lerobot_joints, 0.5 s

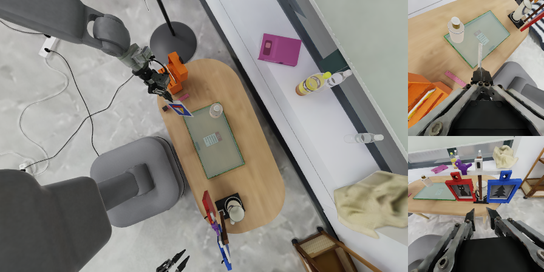R joints -147 45 40 116 33 25 9, 167 -343 213, 81 15 -57, 19 -98 0, 29. L joints 17 -7 54 -101 -62 14 28, 351 295 200, 26 -55 -80, -68 -69 25, 3. Camera 411 54 841, 2 6 -100, 93 -37 0
{"right_j1.pos": -146.8, "right_j2.pos": 45.0, "right_j3.pos": 40.1, "right_j4.pos": 116.4, "right_j5.pos": 32.7, "right_j6.pos": 25.2, "right_j7.pos": 8.6, "right_grip.pos": 33, "left_j1.pos": 17.5, "left_j2.pos": -7.5, "left_j3.pos": 54.3, "left_j4.pos": -100.5, "left_j5.pos": -61.8, "left_j6.pos": 14.4, "left_j7.pos": 27.5, "left_grip.pos": 3}

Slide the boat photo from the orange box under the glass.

{"right_j1.pos": -146.8, "right_j2.pos": 45.0, "right_j3.pos": 40.1, "right_j4.pos": 116.4, "right_j5.pos": 32.7, "right_j6.pos": 25.2, "right_j7.pos": 8.6, "right_grip.pos": 34, "left_j1.pos": 28.1, "left_j2.pos": -10.0, "left_j3.pos": 59.4, "left_j4.pos": -97.9, "left_j5.pos": -78.3, "left_j6.pos": -6.5, "left_j7.pos": 21.6, "left_grip.pos": 0}
